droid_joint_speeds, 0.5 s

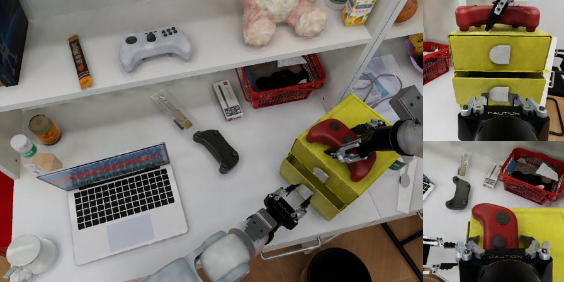R joints 94 38 -152 119 111 -21 -2, 462 -287 230, 45 24 -86, 48 -87 1, 80. L joints 40 -64 39 -108 -36 25 -8, 395 -211 116, 44 -81 -39, -88 -48 0, 37. Camera 175 73 922, 45 -10 -89, -21 -98 0

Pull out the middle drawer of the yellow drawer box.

[0.00, 0.00, 0.00, 0.00, 0.00, 0.00, 0.00, 0.20, 0.14, 0.37, -0.02, -0.27, 0.01, -0.13, 0.02, 1.00]
